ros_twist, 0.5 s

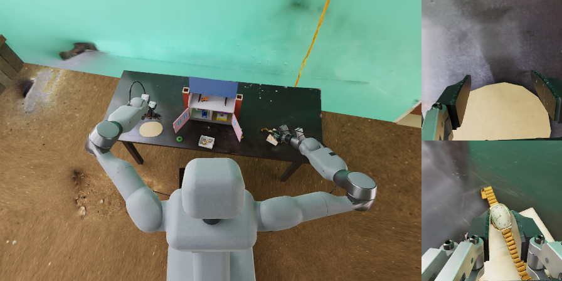R 563 -378 50, 65 40 -64, 52 -85 -1, 24. L 672 353 26, 32 -7 -94, -20 -98 1, 61. Camera -142 7 1274, 47 -1 -88, 0 -100 1

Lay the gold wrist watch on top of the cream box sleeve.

right_twist: {linear: {x: -0.022, y: -0.034, z: -0.010}, angular: {x: 0.00, y: 0.00, z: 0.00}}
right_gripper: {position: 0.018}
left_twist: {linear: {x: 0.000, y: 0.000, z: 0.000}, angular: {x: 0.00, y: 0.00, z: 0.00}}
left_gripper: {position: 0.062}
